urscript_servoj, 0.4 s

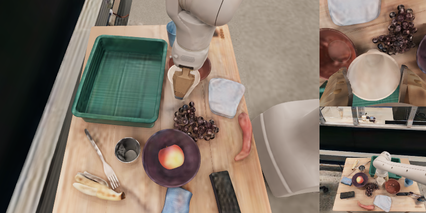R joints -20 46 62 86 -42 75 -112, 528 -123 129, -1 0 -100, 33 94 0, 93. Camera 628 215 623, -4 -46 -89, -100 9 0
servoj([-0.3535, 0.7954, 1.0741, 1.4964, -0.7395, 1.3124, -1.9496])
rq_move(91)

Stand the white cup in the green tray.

servoj([-0.3562, 0.7151, 1.0911, 1.4357, -0.6660, 1.3979, -1.9987])
rq_move(95)
